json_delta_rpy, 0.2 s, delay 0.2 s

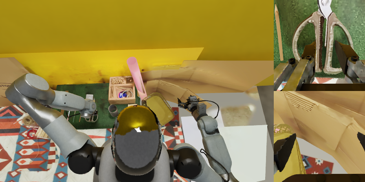R 416 -335 148, 77 21 -60, 27 -96 1, 92. L 292 327 32, 9 14 -99, 1 -99 -14, 29. Camera -2 6 1232, 38 0 -92, 3 -100 2

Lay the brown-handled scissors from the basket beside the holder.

{"left": {"position": {"x": 0.0, "y": 0.6, "z": -2.5}, "rotation": {"roll": 0.1, "pitch": 0.0, "yaw": 0.1}, "grip": 0.00}}
